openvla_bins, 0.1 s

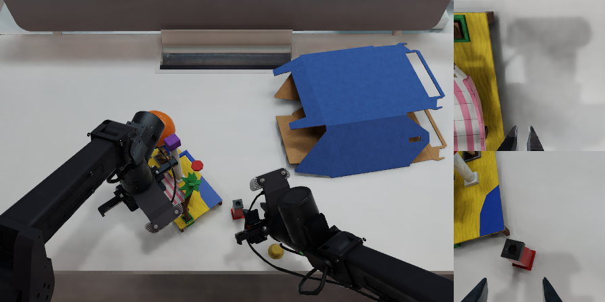R 58 119 844, -46 -16 87, 87 -27 41, 42. L -168 101 870, -1 49 87, -79 54 -30, 10. Camera 867, -1 -53 -85

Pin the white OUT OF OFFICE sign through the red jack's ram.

134 127 129 120 133 123 123 118 134 123 127 128 128 27
